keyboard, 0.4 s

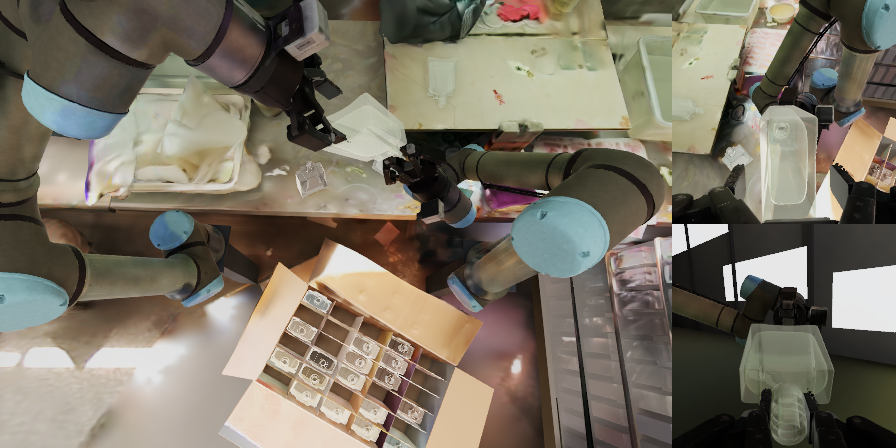R 105 533 313, -65 -74 16, 76 -65 5, 28. L -1 406 291, 56 82 12, 12 7 -99, 71. Camera 1063, 0 96 30, 100 0 0

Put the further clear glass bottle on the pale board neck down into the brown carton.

R> x28 L> d11 f16 w2 i1 x1
